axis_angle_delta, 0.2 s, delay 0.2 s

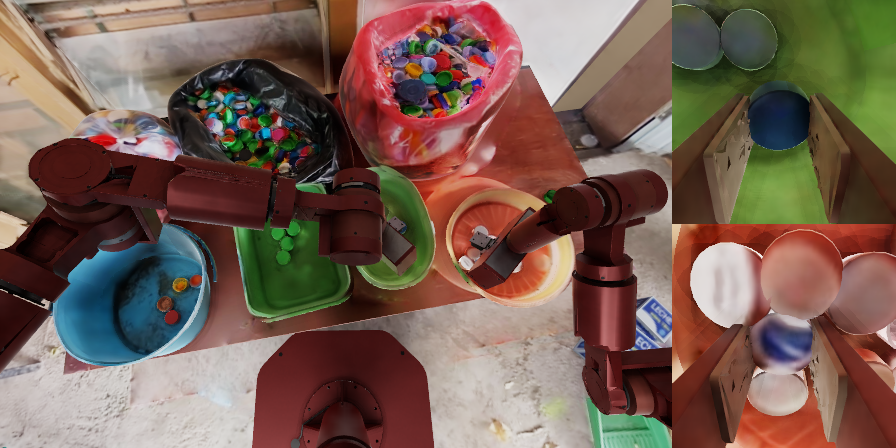R 384 -292 20, 0 -1 -100, 71 -70 0, 23. L 403 -85 51, -1 -24 -97, -74 -65 17, 23. Base. Head 0 68. Camera 226 5 669, 36 1 -93, -1 -100 -1

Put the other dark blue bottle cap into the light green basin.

right position: 0.0 0.0 0.0; rotation: -0.27 0.13 -0.95 0.1; gripper: 0.8
left position: -0.7 -0.5 -1.6; rotation: -0.74 0.31 0.60 1.0; gripper: 3.4
base: 0.0 0.0 0.0
head: 0.0 -0.1
